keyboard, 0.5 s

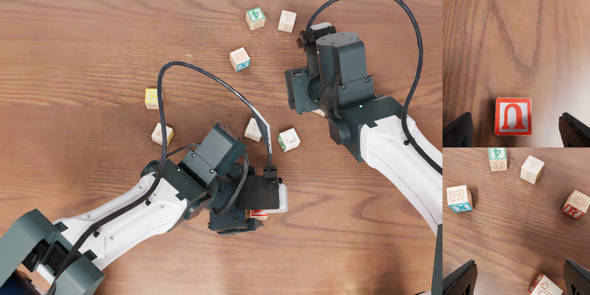R 165 772 401, -14 72 68, 97 -5 25, 62. L 77 836 179, 62 78 -2, 0 -2 -100, 60. Camera 894, 2 95 32, 100 -2 0

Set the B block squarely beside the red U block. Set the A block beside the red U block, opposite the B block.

R> a42 f13 w50 k8 q7 l1 x1 L> a40 r18 w23 k1 q15
